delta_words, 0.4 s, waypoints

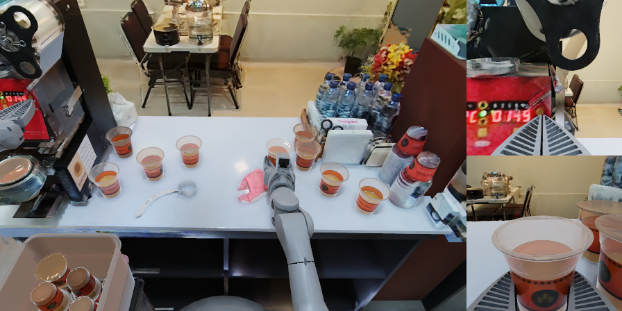R 178 753 784, 8 34 94, 100 0 -8, 67. L -508 416 622, 0 14 99, 100 0 0, 0. Camera 787, 1 68 73, 100 -2 0

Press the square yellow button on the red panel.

R tipaway 0 close 4 L left 1 away 3 tipaway 0
